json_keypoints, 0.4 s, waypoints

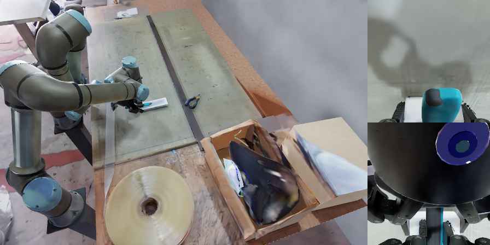R 436 225 49, 1 0 -100, 1 100 0, 19. L 434 226 21, 66 1 -75, 0 100 1, 61. Camera 429 -675 998, 18 58 -80, 95 -30 0
{"right": {"points": [435.2, 225.4, 168.7, 436.2, 205.6, 48.8, 436.4, 244.4, 48.6]}, "left": {"points": [354.1, 225.0, 110.9, 433.8, 265.9, 21.4, 434.0, 185.4, 21.0]}}

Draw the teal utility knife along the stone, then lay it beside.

{"right": {"points": [439.9, 226.0, 164.9, 436.9, 215.5, 45.0, 437.0, 235.5, 44.9]}, "left": {"points": [353.8, 224.9, 110.8, 433.7, 245.4, 21.3, 433.8, 205.6, 21.1]}}
